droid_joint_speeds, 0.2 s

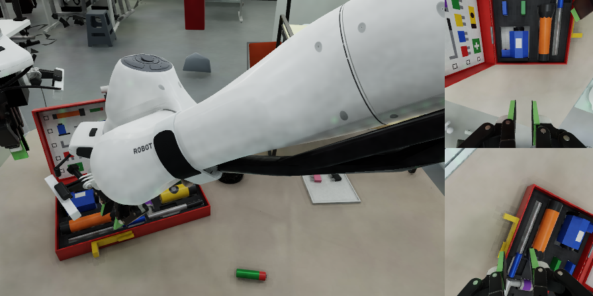R joints 59 22 1 -105 11 143 -85, 328 221 87, 2 33 -94, 63 73 27, 36. L joints -17 -32 11 -141 7 110 61, 382 389 212, 0 0 -100, -93 -37 0, 20. Camera -83 26 582, 79 -4 -61, -2 -100 3

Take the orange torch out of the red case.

[-0.20, 0.29, 0.10, 0.31, 0.50, -0.13, 0.14, 0.56, 0.01, -0.03, 0.01, -0.01, 0.01, -0.01, 0.02, 0.75]
